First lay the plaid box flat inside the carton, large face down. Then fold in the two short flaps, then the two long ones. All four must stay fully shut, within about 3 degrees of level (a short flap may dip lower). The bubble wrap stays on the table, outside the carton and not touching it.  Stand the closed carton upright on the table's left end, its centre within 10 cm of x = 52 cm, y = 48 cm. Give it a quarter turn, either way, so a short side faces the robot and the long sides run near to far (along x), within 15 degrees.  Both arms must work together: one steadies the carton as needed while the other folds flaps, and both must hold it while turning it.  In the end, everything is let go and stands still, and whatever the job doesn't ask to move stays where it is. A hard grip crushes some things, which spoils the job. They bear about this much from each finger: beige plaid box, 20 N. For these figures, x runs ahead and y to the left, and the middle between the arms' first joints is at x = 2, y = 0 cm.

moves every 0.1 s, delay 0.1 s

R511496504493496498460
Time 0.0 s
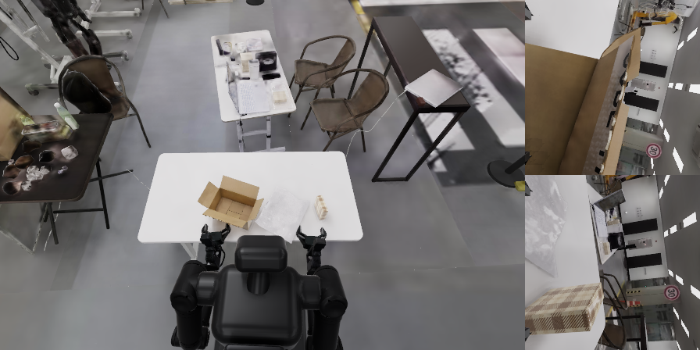C555 R558819395503507600599513496107e553790258 L436824403500507600598479501107e431794268

R522491507486492495460
R530481509485491493460e563491502
R528482509485491493475e568489509
R525484508486490492489
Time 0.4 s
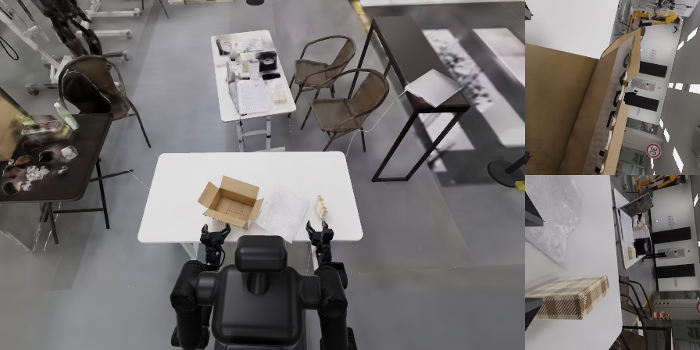C555 R567817397492530595600507506061e567788259 L436824403500507600598479501107e431794268

R522485508489492494495
R519487507492494496500
R511491505496497498500
R509493504496498498500
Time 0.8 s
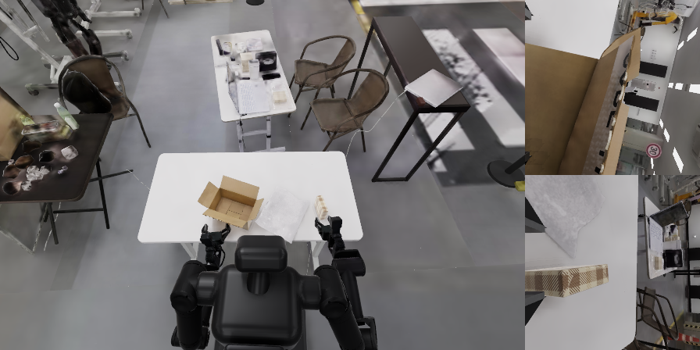C555 R574813399487543590599503513056e581786264 L436824403500507600598479501107e431794268

R508495503495497498500
R510492505496497497500
R508494504496498498500
R507495503496498498500
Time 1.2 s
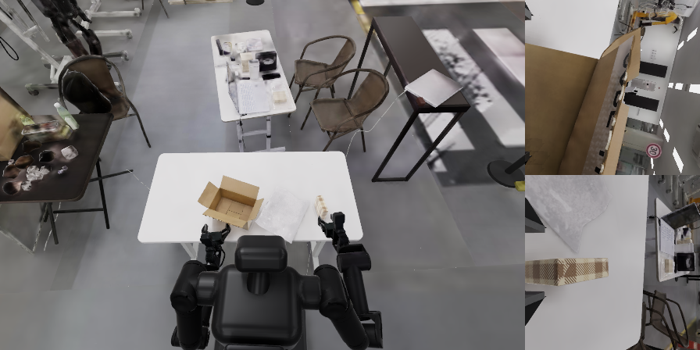C555 R577812400485550585599501517056e587785269 L436824403500507600598479501107e431794268

R507494503497497498500
R507495503497497499500
R506496503
R504498502
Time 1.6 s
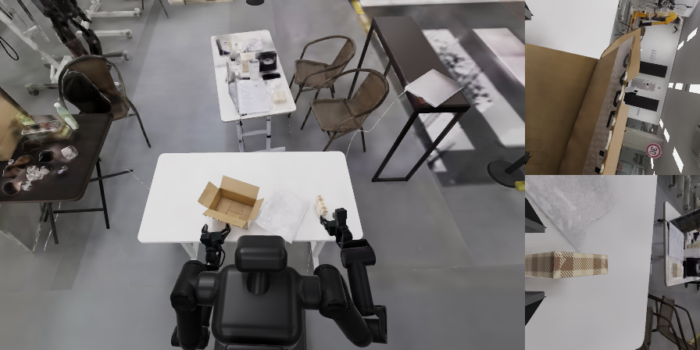C555 R579811401483554583598500520056e590784272 L436824403500507600598479501107e430794267

hold
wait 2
R498506509499500499495 L505492489496505503500
R496512518499501499495 L510485477492510506500
R494514522500501500492 L513479471490512508500e448475474
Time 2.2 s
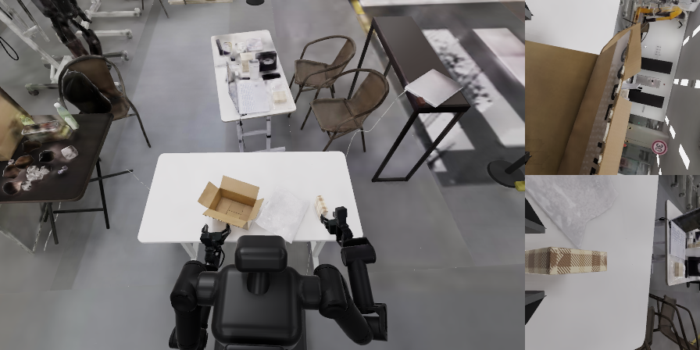C555 R579813404484555582598500520053e591784276 L438822399507513599598483496107e424791264

R495513521500500500492 L514479472490512508500e444472480
R495512519500500500492 L520477474491513508500
R496511518500500500492 L521477475490512507500
R497508513500500500492 L522476479490512508500
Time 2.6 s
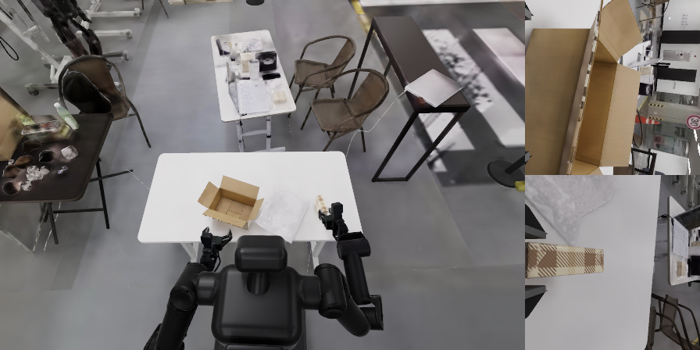C555 R578817411484555582598500520044e590786282 L444815390519528594598491483107e409783257

R497506510500500500492 L523475483491512508500
R498503505500500500492 L526475488491512507500
R499501502500500500492 L527475491491512507500
R500500500500500500492 L529473498493512508500
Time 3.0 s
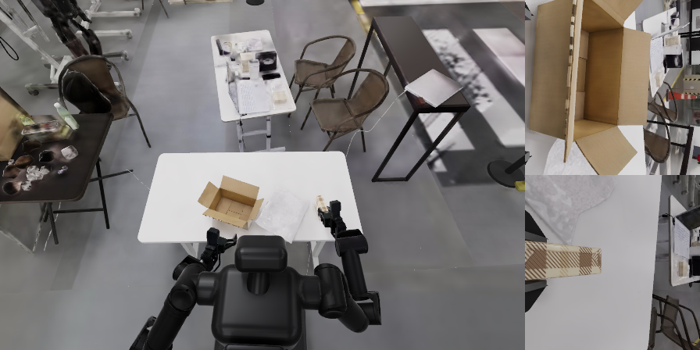C555 R577819414484555582598500520034e589787285 L454808382530545584595497468107e401780261

R500500500500500500492 L530473503493512508500
R500500500500500500492 L532474508493512507500
R500500500500500500492 L532473513494512507500e536539589
R500488500500500500492 L533473517494512506500e518518606
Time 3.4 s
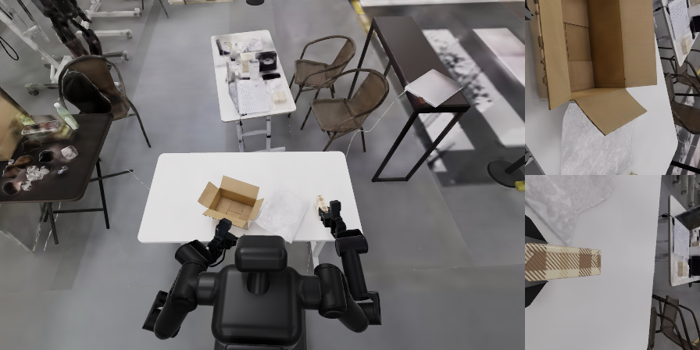C555 R577819414484555582598500520027e590787286 L466802380538561569587501451107e403791282

R500476500500500500492 L530474522494511507500
R491471500499499505492 L530481521490513509500e478469614
R482476499496497511495 L534478522488516511500e472449621
R476480498494495515495 L533478526486516513500e477434621
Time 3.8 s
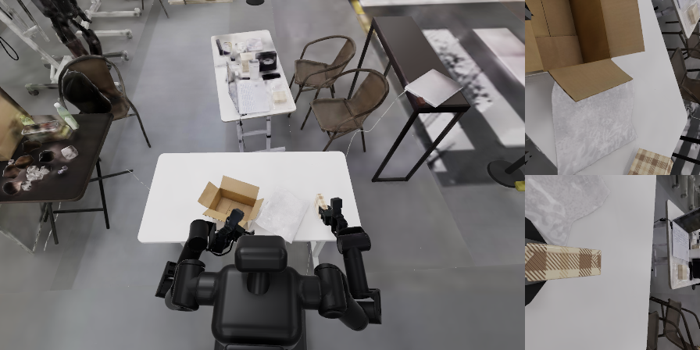C555 R573812413477557579597509522024e589787289 L480794384545569557578501437107e406788318

R475481498494495516506 L529481528486515515500e489427610
R475482498494495517500 L526484528488513515500e504429590
R475482498494495517500 L526484525490512513500
R475482498493496516500 L528484522495508508500
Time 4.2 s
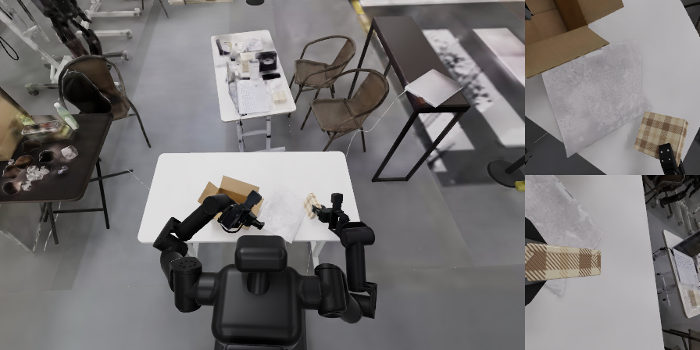C555 R563806411459557571591531527024e587789295 L491789391542583536566499425107e404769349

R474483498493496516500 L529485519498505504500
R475482499494495517500e494500521 L530486516e518466526
R475483498494495517500e497498520 L530484515e515464523
R477486497492496516500 L528482515
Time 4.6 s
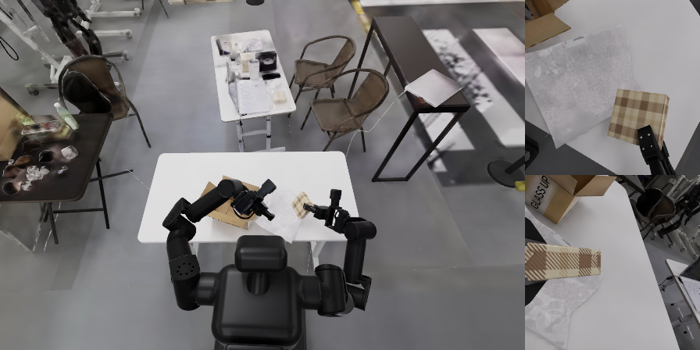C555 R551800409441552561578555529025e582791305 L503783398540587529561499421107e414756363

R474485498492495517500 L530483512
R474482499493495518500e500496515 L518489507
R476486497492495517500 L506495503e499484505
R475489496492495516500 Le493487502
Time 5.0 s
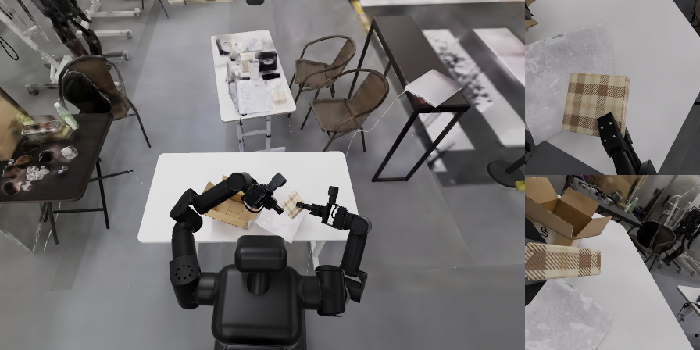C555 R541793408425542551560575527025e580790312 L512778402540587530560499420107e421748368

R473486497492495517500e506496504 L498500502
R484492498495497510500e515494497
R487499497495497506500
R483495496495496509500
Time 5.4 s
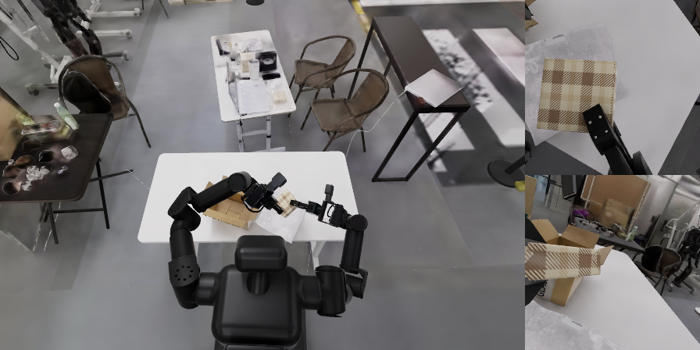C555 R532788407415530544543587523025e582788313 L512778402540587530561500421107e420745368

R482493497495496510500e511495498 Le496493501
R490496499497498506500e517493495 Le495492501
R493500497497498503500 L498499501
R490498496497498505500
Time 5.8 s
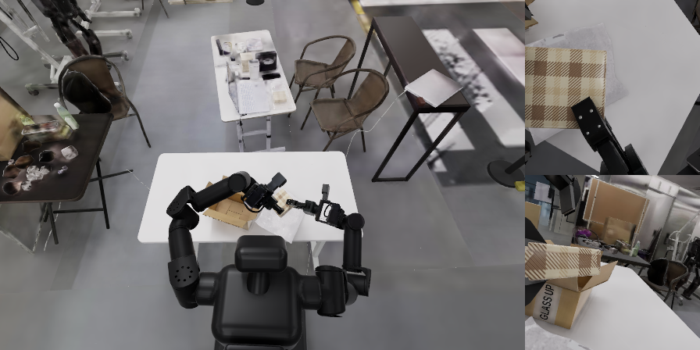C555 R527786406411523539532593520025e585787313 L512778402540587530561500421107e419743369

R491497498497499505500
R492497499498499504500e511494498
R493497499498499504500e513493498
R493499497498498503500
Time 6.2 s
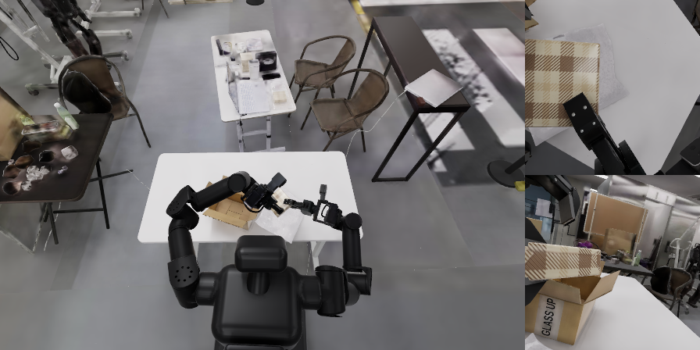C555 R524784405409517537525595517025e587786313 L512778402540587530561500421107e419743369

R492498497498498504500
R495498499498499503500
R497499500e505497500 Le498495501
Re505497500 Le498495501
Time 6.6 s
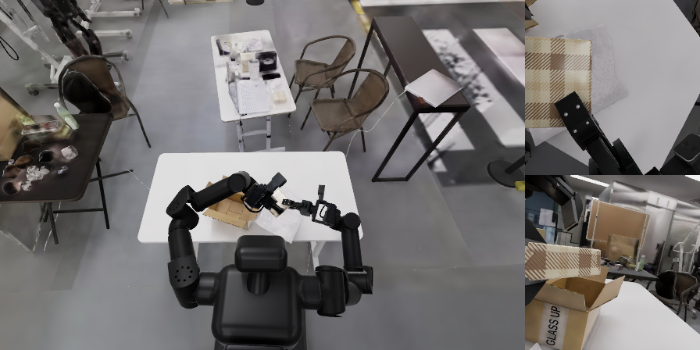C555 R522783405407514535520597515025e588785313 L512778402540587530561499420107e419743369

hold
hold
hold
L503510505499500498500
L505517508498500497500
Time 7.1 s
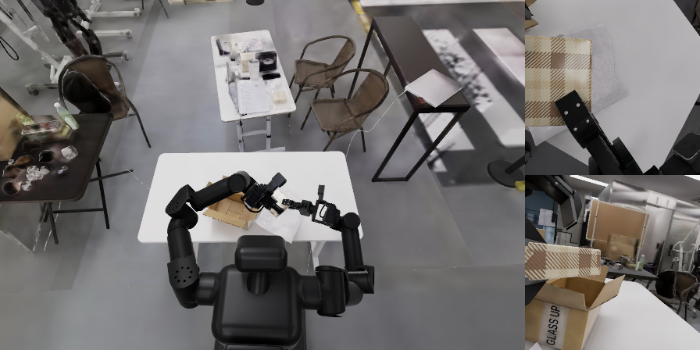C555 R522783405407515534521597515025e589785313 L512778402540586530561500420107e418742369

L505519506496500498500
L506515504497501499500
L506513504
L506511502
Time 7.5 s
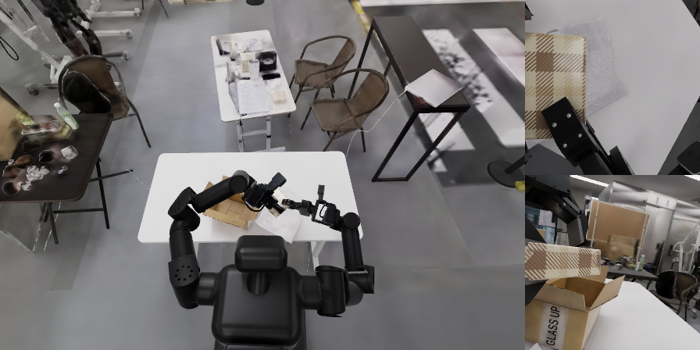C555 R522783405407515534521597515025e589785313 L514785405542586528560496420107e420746368

L505509501e500499500
L504508501e499497501
L502507503
L502507503
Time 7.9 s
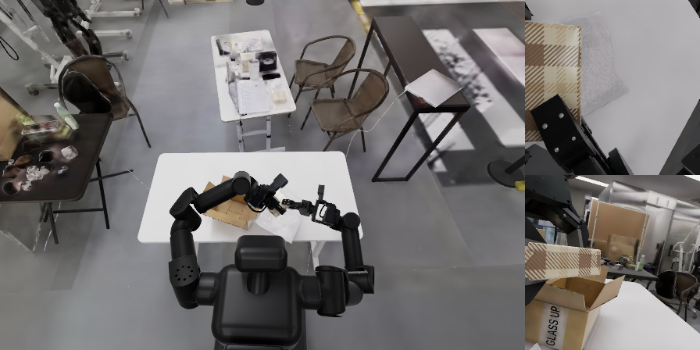C555 R522783405407515534521597515025e589785313 L516788406543586527560496420107e421746368

L503507502
L503505500
L502503499
hold
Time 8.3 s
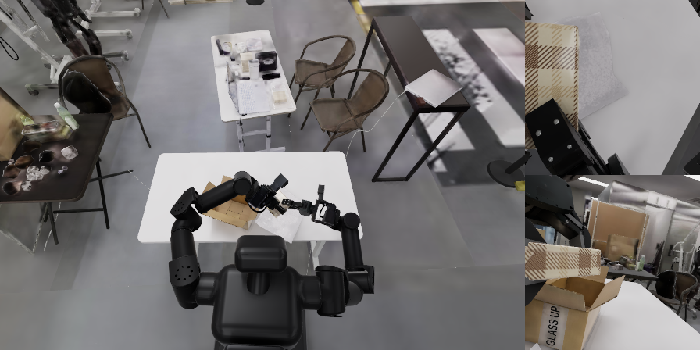C555 R522783405407515534521597515025e589785313 L516789407542586527560496420107e422747368

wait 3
L500501500500500499495
L500501500500500499495
L500500500500500500492
L500499500500500500492
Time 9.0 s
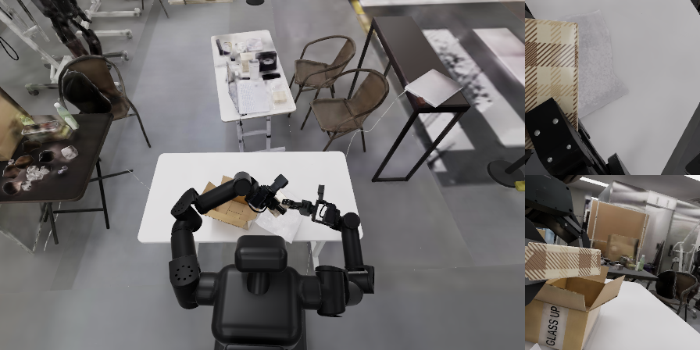C555 R522783405407515534521597515025e589785313 L517790407543586527560495420103e422747368

L500499500500500500492
L501499499500500500492
L501499499500500500492
L501500499500500500492
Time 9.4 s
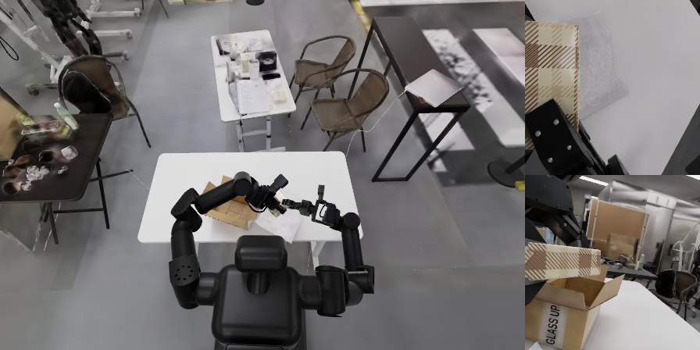C555 R522784405407515535521597515025e589785313 L517790407543586528560496420096e422747368

L501500499500500500492
L501500499500500500492
L501500499500501500492
L501500499500501500495
